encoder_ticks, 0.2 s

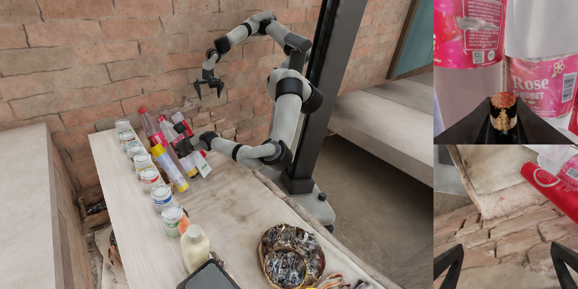R joints -119 62 -98 -117 32 28 -72, 323 -148 341, -4 8 -100, 98 17 -3, 87. L joints -36 46 -58 -114 55 21 9, 484 4 158, 60 -60 -52, -69 -72 4, 25. Camera 393 884 770, -8 -82 -56, -99 10 0
697,2757,931,716,2414,2363,1229,87,1635,2577,1392,752,2671,2288,2154,25

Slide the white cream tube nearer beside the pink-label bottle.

697,2757,931,716,2414,2363,1229,89,1636,2577,1391,752,2670,2286,2153,40
